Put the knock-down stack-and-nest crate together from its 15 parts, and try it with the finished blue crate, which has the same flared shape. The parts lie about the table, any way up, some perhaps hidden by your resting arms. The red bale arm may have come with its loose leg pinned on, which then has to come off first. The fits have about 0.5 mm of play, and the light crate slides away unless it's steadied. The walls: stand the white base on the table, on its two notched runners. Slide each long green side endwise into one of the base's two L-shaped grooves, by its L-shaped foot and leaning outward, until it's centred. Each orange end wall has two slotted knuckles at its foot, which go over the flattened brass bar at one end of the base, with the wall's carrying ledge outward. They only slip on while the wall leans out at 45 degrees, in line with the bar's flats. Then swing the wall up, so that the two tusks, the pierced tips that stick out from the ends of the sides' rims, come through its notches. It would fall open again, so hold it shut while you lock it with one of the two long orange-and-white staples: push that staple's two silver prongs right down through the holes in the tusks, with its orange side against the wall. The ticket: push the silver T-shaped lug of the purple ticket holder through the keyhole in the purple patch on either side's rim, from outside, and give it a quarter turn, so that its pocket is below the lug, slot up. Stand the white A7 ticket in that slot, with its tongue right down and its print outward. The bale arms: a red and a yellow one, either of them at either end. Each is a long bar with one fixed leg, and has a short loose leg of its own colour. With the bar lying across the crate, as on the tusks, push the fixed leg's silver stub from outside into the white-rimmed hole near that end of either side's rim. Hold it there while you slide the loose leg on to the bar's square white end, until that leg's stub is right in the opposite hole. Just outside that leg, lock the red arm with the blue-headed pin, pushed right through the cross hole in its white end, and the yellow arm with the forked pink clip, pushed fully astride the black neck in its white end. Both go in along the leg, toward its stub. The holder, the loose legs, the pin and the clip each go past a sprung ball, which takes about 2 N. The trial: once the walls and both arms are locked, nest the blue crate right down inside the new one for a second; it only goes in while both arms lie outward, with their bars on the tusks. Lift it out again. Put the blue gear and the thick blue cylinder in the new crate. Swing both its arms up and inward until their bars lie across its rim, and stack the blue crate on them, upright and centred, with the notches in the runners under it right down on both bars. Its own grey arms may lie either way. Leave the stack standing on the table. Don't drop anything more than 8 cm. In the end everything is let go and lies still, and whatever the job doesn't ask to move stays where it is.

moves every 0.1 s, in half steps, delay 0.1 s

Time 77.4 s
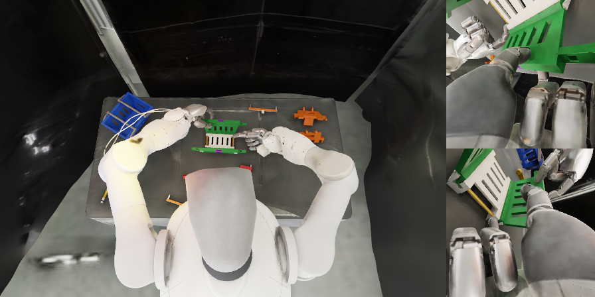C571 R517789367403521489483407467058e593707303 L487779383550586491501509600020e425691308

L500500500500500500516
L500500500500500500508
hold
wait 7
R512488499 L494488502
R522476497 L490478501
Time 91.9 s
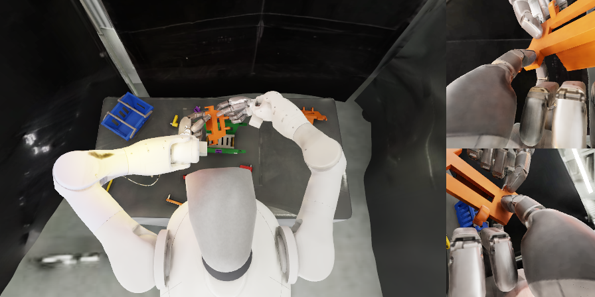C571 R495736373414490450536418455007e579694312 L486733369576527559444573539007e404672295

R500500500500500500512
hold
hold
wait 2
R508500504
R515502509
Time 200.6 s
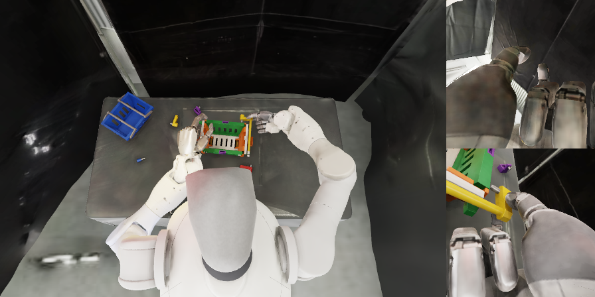C571 R530779386402518510482402502016e592706304 L486739365563519576437455563023e416747254

hold
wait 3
R500500498
R502498498
hold
hold
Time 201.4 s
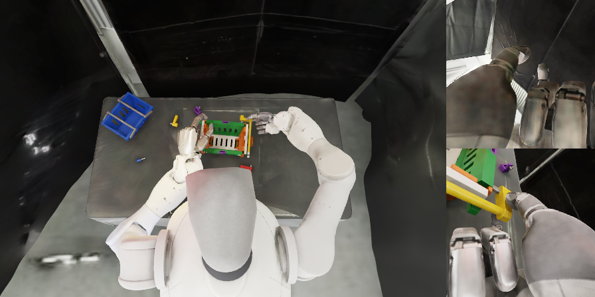C571 R530779386402518510482402502016e592707304 L486739365563519576437455563023e416747254

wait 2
R500500496
R500500492
R500500494
hold
R500500496e496480508
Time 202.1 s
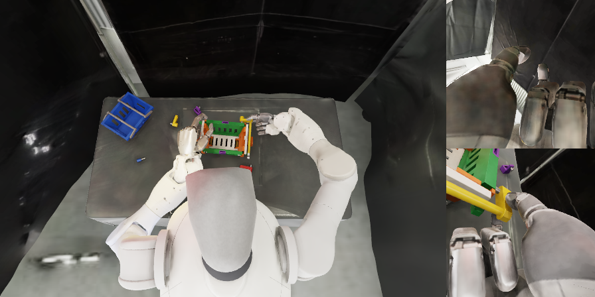C571 R530779385402518509482402502016e593706304 L486739365563519576437455563023e416747254

R500502492e495474510
R498500492
R498500494
R500502496
R500502494
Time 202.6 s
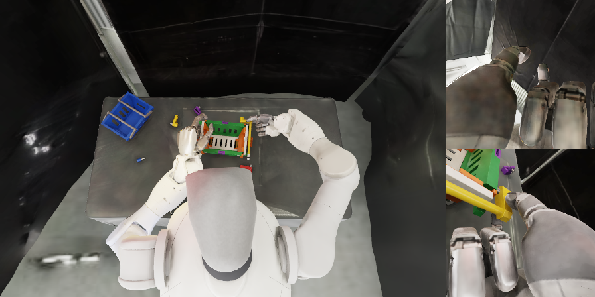C571 R530779384402518509482402502016e593702305 L486739365563519576437455563023e416747254

R500500492e498482506
R500500494e494480508
hold
hold
hold
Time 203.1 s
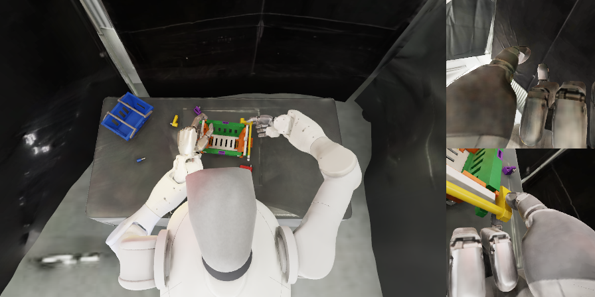C571 R530779383402518510482402502016e593700305 L486739365563519576437455563023e416747254

hold
R500500498498502500490
R500500494
R500500494500504500490
R500500494
R502500496e498488502
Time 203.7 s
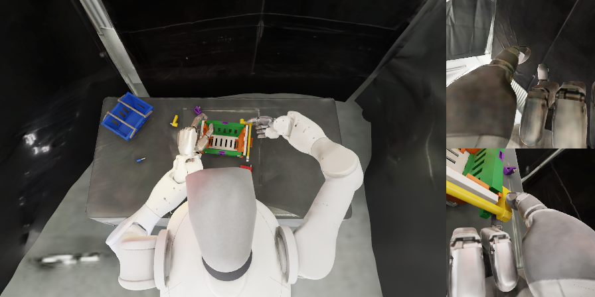C571 R530779381402518511482402503016e594699305 L486739365563519576437455563023e416747254

Re496488504
hold
hold
hold
L494510506496502508500
L485520509491504515500
